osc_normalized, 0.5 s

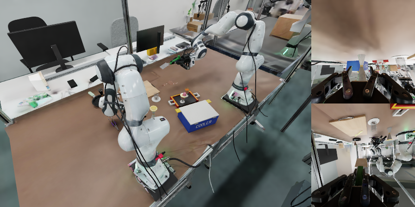R 505 -163 276, 22 98 1, -97 21 7, 20. L 322 295 68, -53 -74 -41, 81 -59 0, 62. Camera -352 753 964, 55 -46 -70, -64 -77 0

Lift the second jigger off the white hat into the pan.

[0.000, 0.000, 0.000, 0.000, 0.000, 0.000, 1.00, -0.119, -0.151, -0.066, 0.001, 0.000, 0.001, -0.46]
